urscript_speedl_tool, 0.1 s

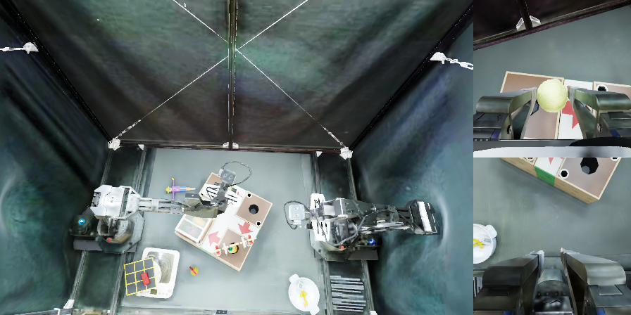R 275 959 208, -22 98 2, 3 -2 100, 17. L -13 1055 373, 21 73 65, 94 4 -34, 35. Camera 1244, 2 90 43, 100 -3 0

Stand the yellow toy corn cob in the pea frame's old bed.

speedl(in_tool([0.000, 0.000, 0.000, 0.00, 0.00, 0.00]), a=5) # right
rq_move(177) # right
speedl(in_tool([0.032, 0.254, 0.018, -0.93, -0.19, 1.14]), a=5) # left
rq_move(153) # left
